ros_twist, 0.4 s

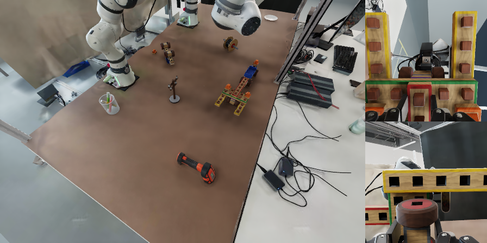R 567 -149 532, -49 87 9, 85 50 -14, 47. L 520 -85 534, 49 -87 -10, 17 -2 98, 31. Camera 821 -1087 765, -29 48 -83, 87 49 -2

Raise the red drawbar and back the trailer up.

right_twist: {linear: {x: 0.000, y: 0.000, z: 0.002}, angular: {x: 0.00, y: 0.00, z: 0.00}}
right_gripper: {position: 0.048}
left_twist: {linear: {x: 0.000, y: 0.001, z: 0.000}, angular: {x: 0.00, y: 0.00, z: 0.00}}
left_gripper: {position: 0.000}
